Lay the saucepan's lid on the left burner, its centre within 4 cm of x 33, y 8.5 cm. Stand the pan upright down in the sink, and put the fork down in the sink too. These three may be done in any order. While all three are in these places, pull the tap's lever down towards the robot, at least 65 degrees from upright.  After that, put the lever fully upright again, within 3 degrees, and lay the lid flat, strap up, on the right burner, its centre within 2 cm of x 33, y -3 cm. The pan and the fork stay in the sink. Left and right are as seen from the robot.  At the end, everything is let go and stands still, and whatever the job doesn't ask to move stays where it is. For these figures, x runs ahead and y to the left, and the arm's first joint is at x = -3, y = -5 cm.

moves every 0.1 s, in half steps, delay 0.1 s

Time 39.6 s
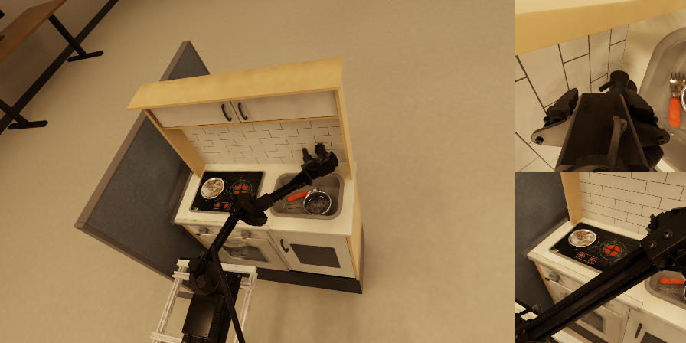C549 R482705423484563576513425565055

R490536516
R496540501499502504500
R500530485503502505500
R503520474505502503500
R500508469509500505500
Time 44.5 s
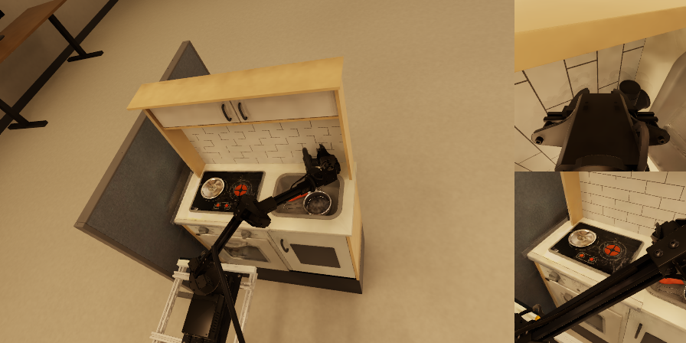C549 R485706424486546588511413547027

R490474520505498495500
R490476520505498495500
R492474521505498495500
R493476519505498497500
R493480517
R491480516505498497500
R491480516505498497500
R491480516505498497500
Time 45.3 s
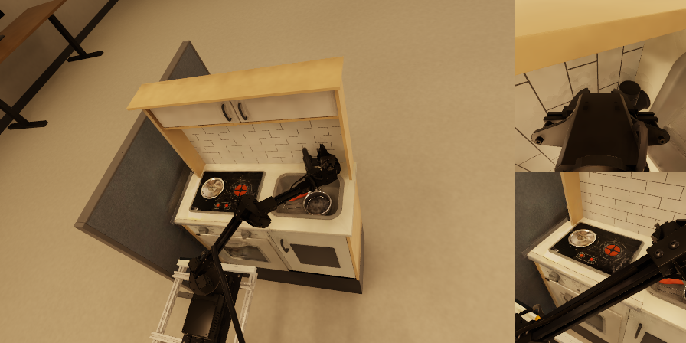C549 R485706424487546588512413547027

R497464489505498497507
R505448458504500499507
R509472442492504500500
R519504430478508498500
R520532425467510499500
R520542425466514501500
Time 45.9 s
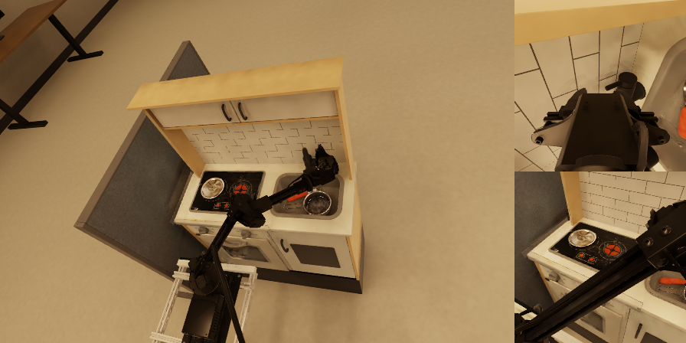C549 R485706417489556582511419557033

R514536427467514499500
R506534425467512499500
R498530425468512497500
R494526422468514497500
R488524422468512497500
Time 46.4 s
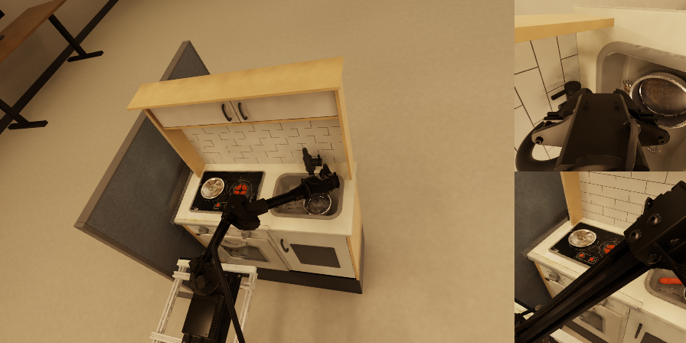C549 R485717402498578562516439577033

R485522424466512495500
R469516440466510497500
R451510458468506497500
R439498481473502499500
R429488502477500502500
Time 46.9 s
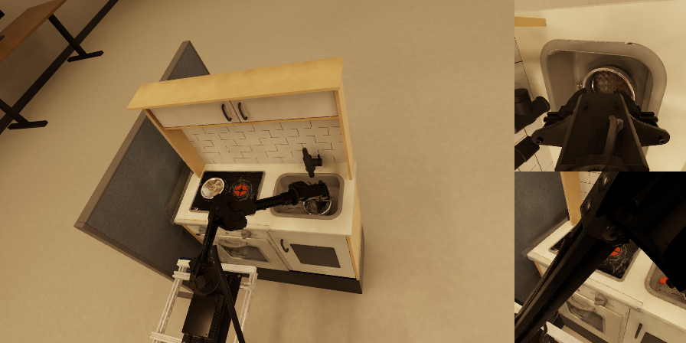C549 R477723390505593537522463590033

R425482509477498502500
R425482509479498503500
R425484509479498503500
R425486509479498503500
R428486514487500503500
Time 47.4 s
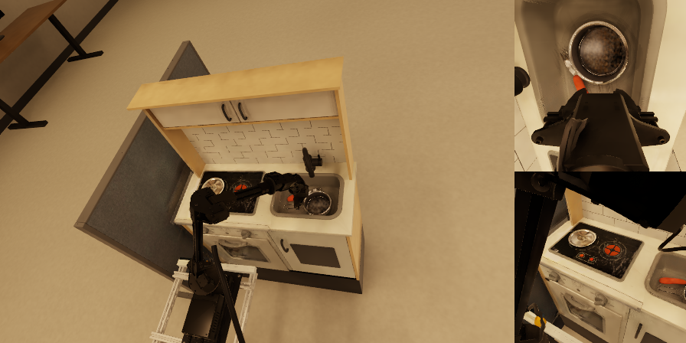C549 R460721393505598519524480595033

R427488516493504502500
R431490517493506502500
R431490517494504500500
R431492517496502501500
R431490517495504503500
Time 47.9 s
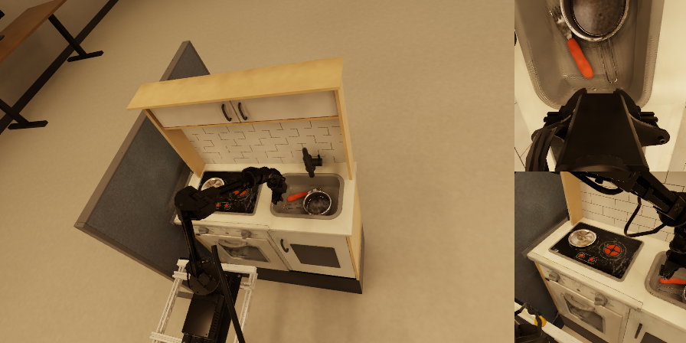C549 R442719399503599515530485594033

R431490517493504502500
R432490515493504502500
R430492514493504502500
R430494512491504502500
R432490515491502502500
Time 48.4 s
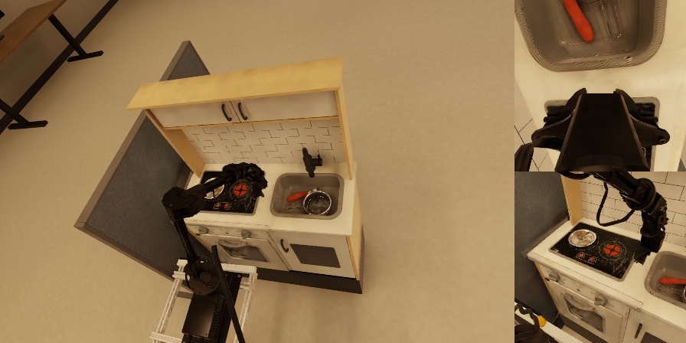C549 R425718407503599512537488592033

R435488520493502502500
R435492520493504502500
R435496518491506502500
R434498515491504502500
R436494516492504500500
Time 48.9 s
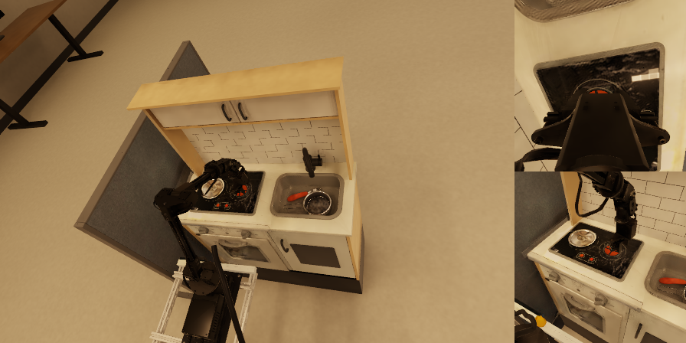C549 R409716413502600509542491590033

R436496516492504500500
R435496518491504502500
R436496516491504502500
R438496516491504502500
R436496516491506502500
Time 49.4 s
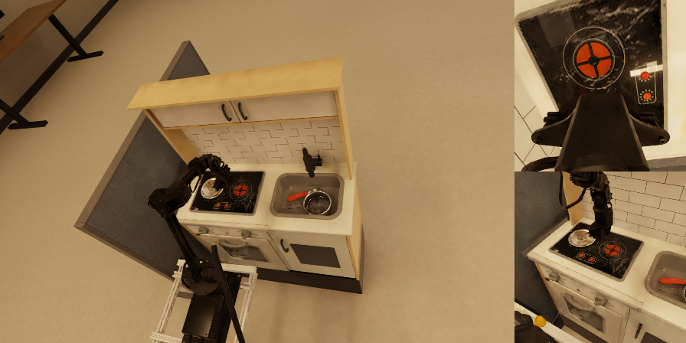C549 R393715419500600506547495588033

R438498514491506502500
R461500506492502500500
R470500504492502500500
R470498504494506500500
R470498504494504500500
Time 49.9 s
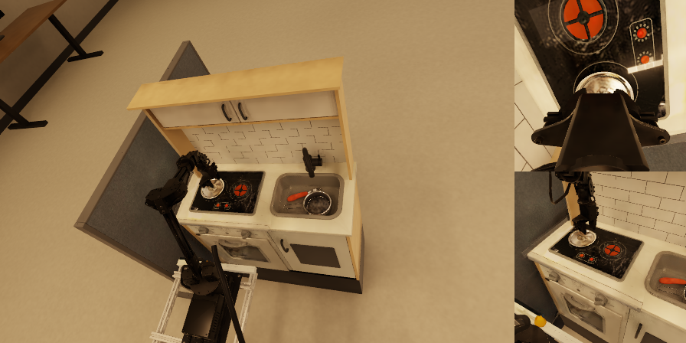C549 R381714423500600504550497586033

R479498501494504500500
R492508500494504498500
R497514497494504498500
R499516496494502498500
R501514498
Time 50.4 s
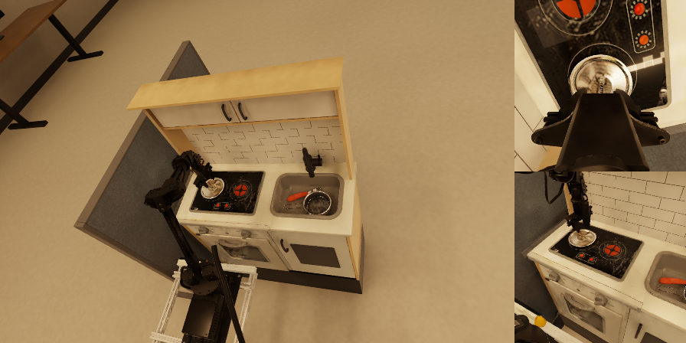C549 R376716424500600502551499586033

R502512501
R502514501
R502512501
R505506497
R507502496
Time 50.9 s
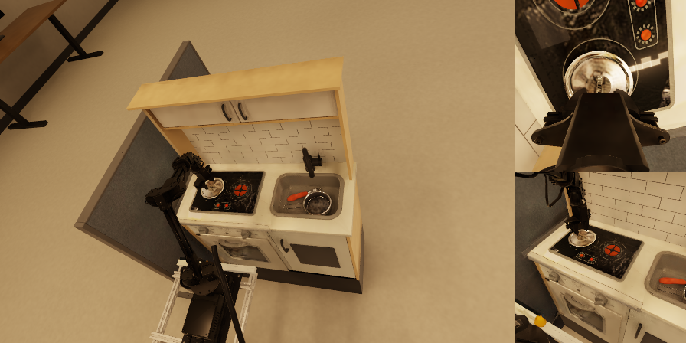C549 R374719425500600501551500586033

R509498498
R509498498
R509498496
R509498496
R507500498
R504500499
R502500499
hold
R501512496
R502524494498502499500
R502530494
R502534494
R501526496
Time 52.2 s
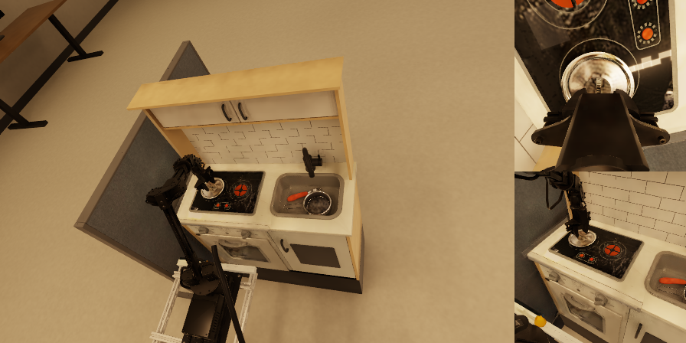C549 R374722425500600500552500586033

R501520496
R501514496500500500466
R501510496500500500466
R501506498498500499480
R501506498498500499495
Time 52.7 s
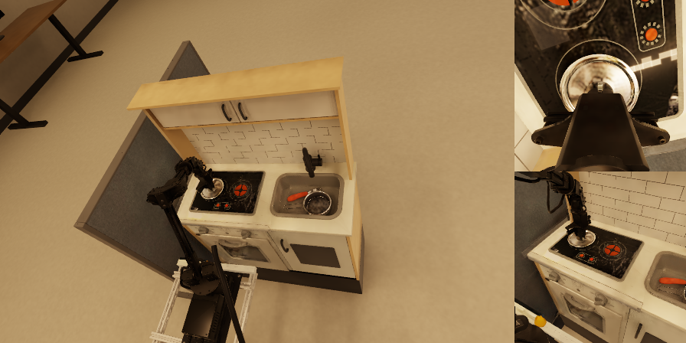C549 R374724424500600500552500586005

R501506498500500500495
R501506498498500499495
R499484502500500500495
R499464504
R499454504
R500448506
R500458508
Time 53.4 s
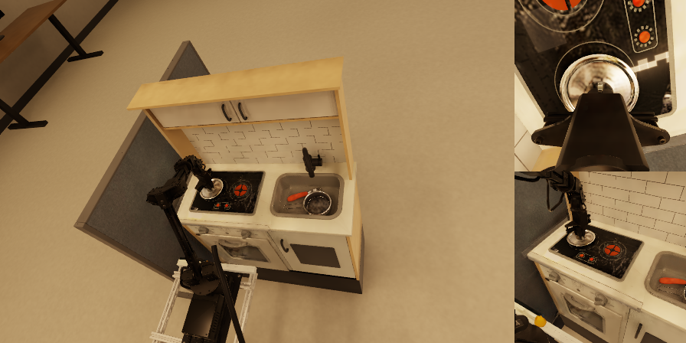C549 R374720424500600498552502586005

R500476506
R499488504
R499488502
R499488502
R499488504
R499490502
R499494502
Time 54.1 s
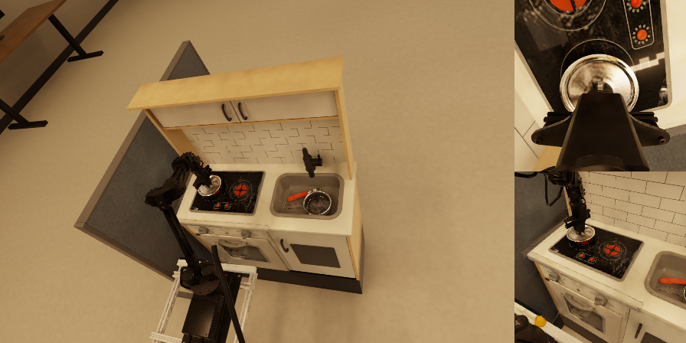C549 R374718424500600499552501586005

hold
hold
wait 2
R529502493
R560502485500502500495
R555502488
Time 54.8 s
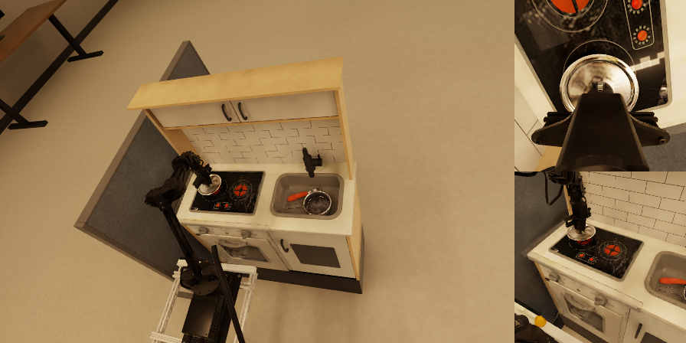C549 R378717423500600499552501585006

R561502488
R568500485
R576500481
R579500482
R580502480
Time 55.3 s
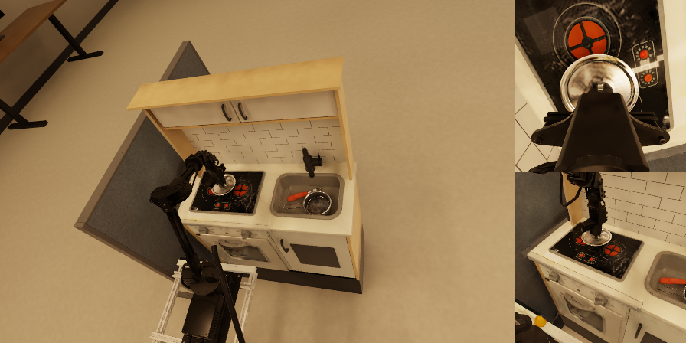C549 R395716419500600499553501585006

R580504480
R559534483
R539562486498504499495
R518552488
R506534491
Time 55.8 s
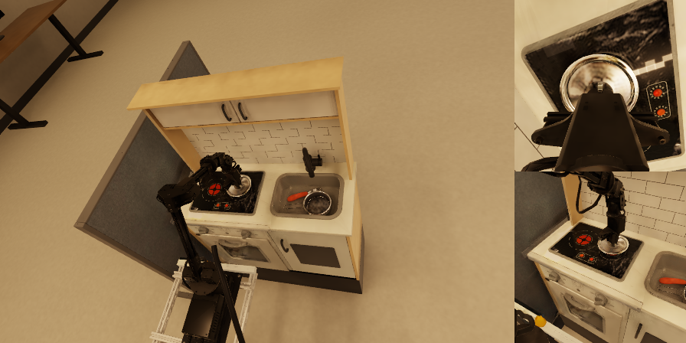C549 R405722417500600499555501583006

R503518495498496501517
R503512497500496500517
R505510497500498500513
R503510495
R503510495
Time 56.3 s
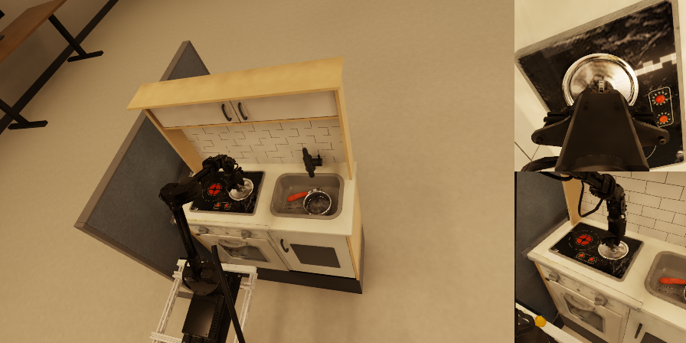C549 R405723417500600500554500584021

R503510495
R501508496
R502480501500500500534
R501450504502500499534
R492414498504498499521
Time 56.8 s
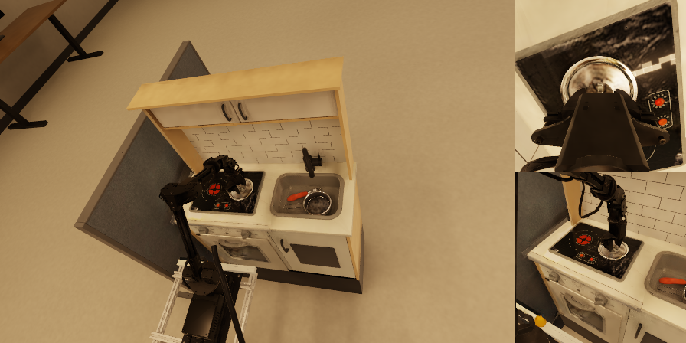C549 R405722416499600497554503584052

R484386491
R488418497506498500500
R497464505
R495490503
R494494500
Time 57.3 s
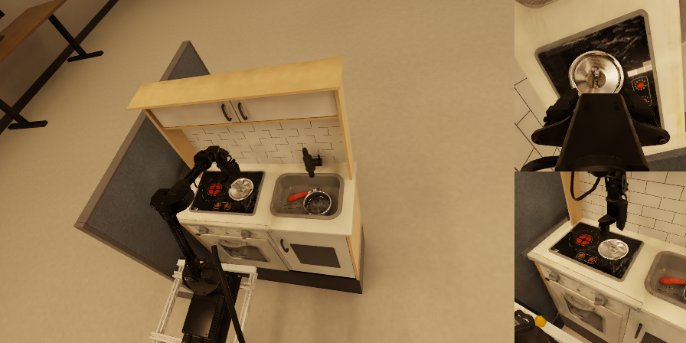C549 R405708415500600501554499584055

R496494501
R496494501
R496496501
R498498501
hold
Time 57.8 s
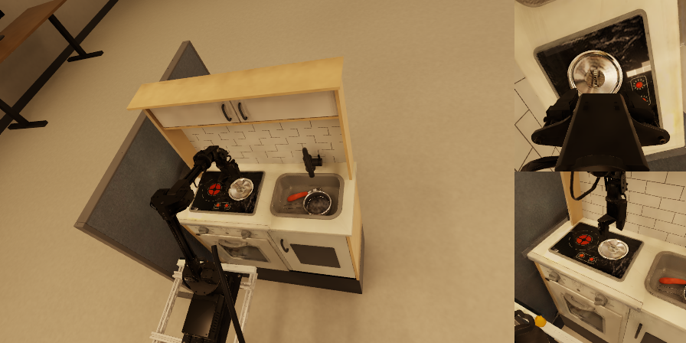C549 R405707415500600501553499585055

hold
hold
hold
hold
hold
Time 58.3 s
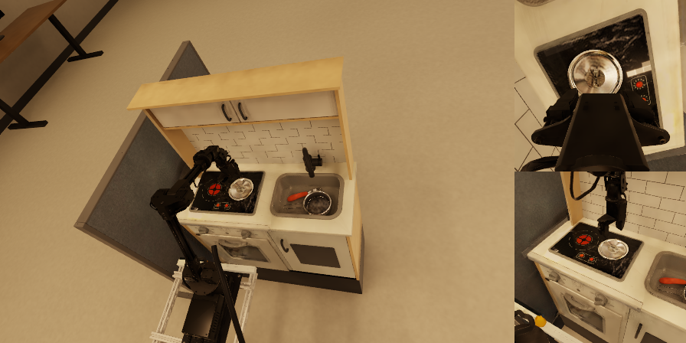C549 R405707415500600501553499585055

hold
hold
hold
hold
hold
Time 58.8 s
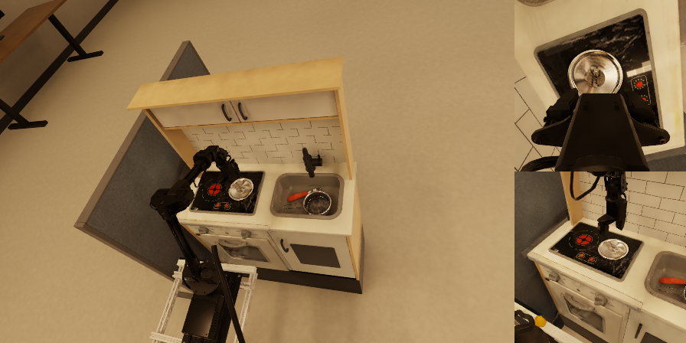C549 R405707415500600501553499585055

hold
hold
hold
hold
hold
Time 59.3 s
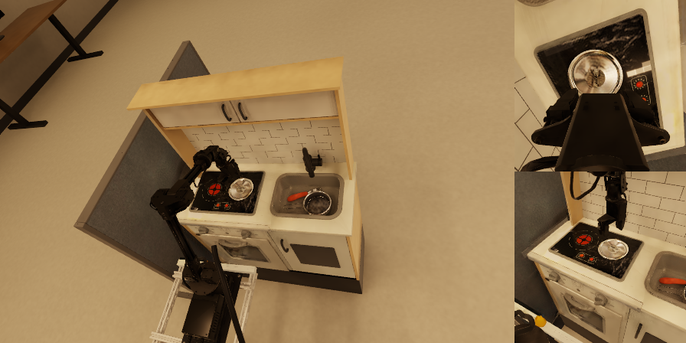C549 R405707415500600501553499585055

done
